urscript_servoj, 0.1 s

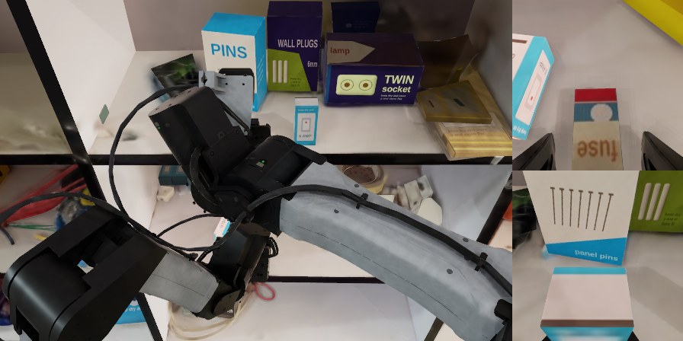R joints 57 111 113 -35 51 26, 390 73 336, 94 2 -35, 2 -100 1, 23. L joints -35 114 48 25 -24 -19, 409 73 15, 80 -8 -60, -9 -100 1, 55. Camera -80 1 728, 70 7 -71, 7 -100 -3
servoj([0.9888, 1.9377, 1.9660, -0.6063, 0.8828, 0.4551]) # right
rq_move(196) # right
servoj([-0.6113, 1.9859, 0.8321, 0.4433, -0.4114, -0.3375]) # left
rq_move(111) # left

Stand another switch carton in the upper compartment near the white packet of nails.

servoj([0.9884, 1.9361, 1.9676, -0.6012, 0.8720, 0.4548]) # right
rq_move(255) # right
rq_move(113) # left
